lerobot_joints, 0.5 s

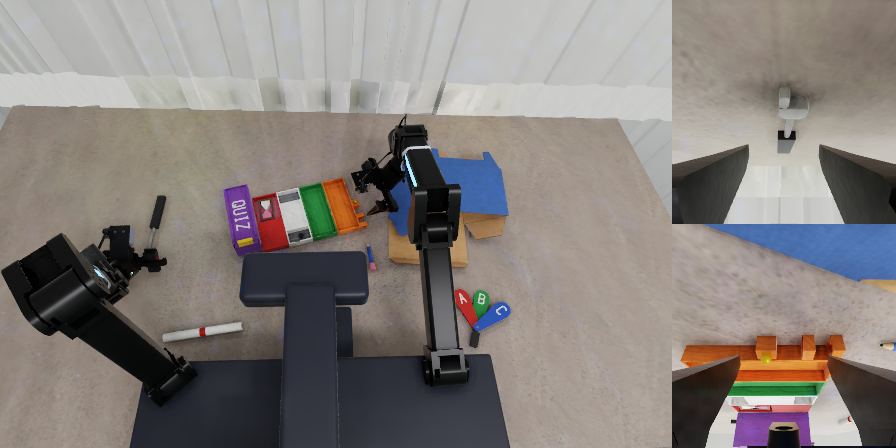R joints 2 158 139 -79 -32 -105, 481 -137 42, -14 51 -85, -97 -26 1, 77. L joints 40 111 36 26 30 29, 338 439 44, 76 1 -65, -2 100 0, 53. Camera -97 -32 945, 49 -2 -87, -2 -100 1
{"right_j1.pos": 2.2, "right_j2.pos": 158.0, "right_j3.pos": 138.8, "right_j4.pos": -79.2, "right_j5.pos": -32.0, "right_j6.pos": -104.5, "right_grip.pos": 92, "left_j1.pos": 40.4, "left_j2.pos": 110.5, "left_j3.pos": 35.7, "left_j4.pos": 26.4, "left_j5.pos": 30.4, "left_j6.pos": 29.2, "left_grip.pos": 63}

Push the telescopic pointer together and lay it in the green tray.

{"right_j1.pos": 2.9, "right_j2.pos": 158.2, "right_j3.pos": 135.7, "right_j4.pos": -75.2, "right_j5.pos": -32.1, "right_j6.pos": -103.4, "right_grip.pos": 93, "left_j1.pos": 40.3, "left_j2.pos": 118.9, "left_j3.pos": 35.4, "left_j4.pos": 34.9, "left_j5.pos": 30.2, "left_j6.pos": 29.3, "left_grip.pos": 15}
